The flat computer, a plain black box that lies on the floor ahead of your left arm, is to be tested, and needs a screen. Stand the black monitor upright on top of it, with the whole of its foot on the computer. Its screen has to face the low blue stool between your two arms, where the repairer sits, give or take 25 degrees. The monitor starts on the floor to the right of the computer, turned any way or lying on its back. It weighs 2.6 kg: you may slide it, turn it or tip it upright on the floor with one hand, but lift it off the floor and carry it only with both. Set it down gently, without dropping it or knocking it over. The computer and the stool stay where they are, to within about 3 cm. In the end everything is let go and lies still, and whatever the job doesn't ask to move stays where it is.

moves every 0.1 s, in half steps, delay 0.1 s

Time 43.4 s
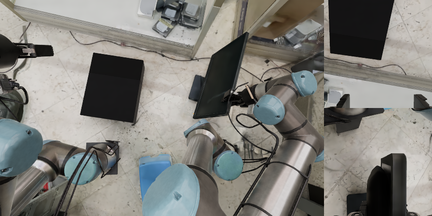C582 R582684279468595498410471533045 L413613306498589545400499498088

R543496483500476500490
R544496485500476500490
R544496485500476500490
R543496488500476500490
R543496488499474498490
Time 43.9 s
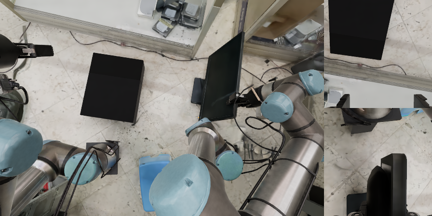C582 R588684276469595493407471521045 L413613306498589545400499498088

R544496489499474498490
R544496489499474498490
R545496491500474500490
R546496493500476500490
R546496493500476500490
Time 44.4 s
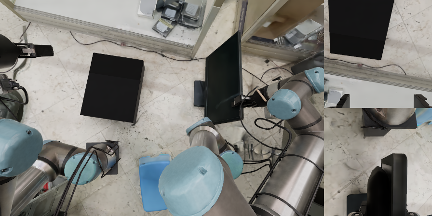C582 R594683274470595489405471509044 L413613306498589545400499498088

R547496495500476500490
R547496495500476500490
R548496496500474500490
R546496497500474500490
R547496499500474500490
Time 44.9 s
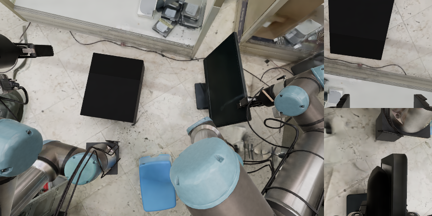C582 R601683274471595485405470497044 L413613306498589545400499498088

R546496500500474500490
R547496502501476497490
R547496502501476497490
R547496502501476497490
R548496503500474500490
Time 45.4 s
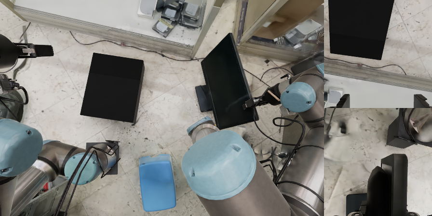C582 R607683274474595481406471484044 L413613306498589545400499498088

R549496505500474500490
R547494506500474500490
R545494507500474500490
R546494509499476498490
R546496509499476498490
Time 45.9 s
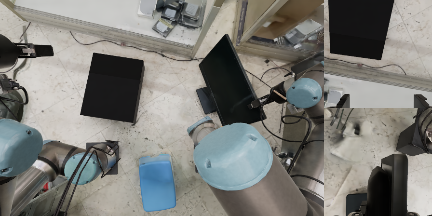C582 R614683274476595478409470472044 L413613306498589545400499498088

R547496511499474498490
R545496512499474498490
R546496513499474498490
R544496514500474500490
R544496514500474500490
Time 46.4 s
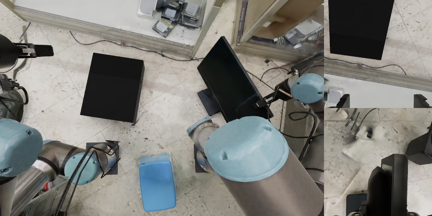C582 R620683276480595475413471460044 L413613306498589545400499498088

R544496517500474500490
R544494517500474500490
R542494518499474498490
R542494518501476497490
R541494521501476497490
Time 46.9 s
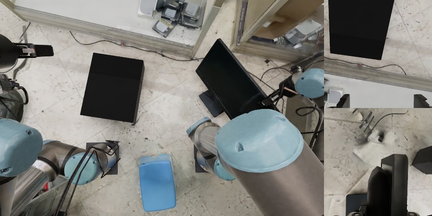C582 R626683278483594472419470449044 L413613306498589545400499498088

R541494521501476497490
R542494522499474498490
R540494523500474500490
R540496523500474500490
R539496524500474500490
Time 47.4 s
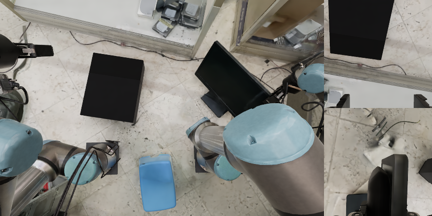C582 R631683282487595470426471439044 L413613306498589545400499498088

R539496524499474498490
R538496527499474498490
R529494520499480498490
R528494521499482498490
R527494520502482499490
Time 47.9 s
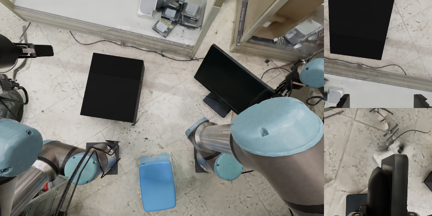C582 R636683285491594469434470431044 L413613306498589545400499498088

R523494517502484499490
R524494519502484499490
R524494519499484498490
R524494519499484498490
R519494514499488498490
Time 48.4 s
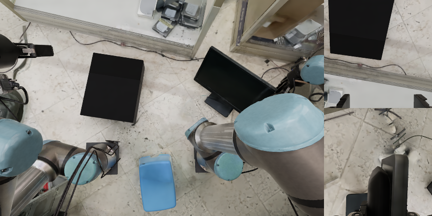C582 R639683288493595468440471425044 L413613306498589545400499498088

R518498508500490500490
R517500502
R517502498503496501490
R518504495504498503490
R517504493
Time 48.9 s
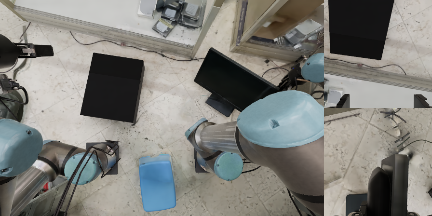C582 R641683289494595468444470422044 L413613306498589545400499498088

R515504494
R515504494502500504490
R513502495
R512502493
R511502494
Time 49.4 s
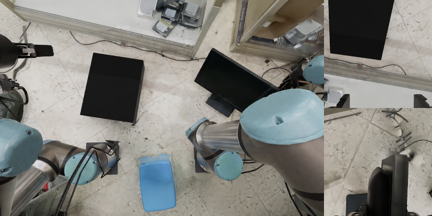C582 R643684289493595469445470422044 L413613306498589545400499498088

R511500494503500501490
R511500494
R511500494503500501490
R511500494
R510500497501500502490
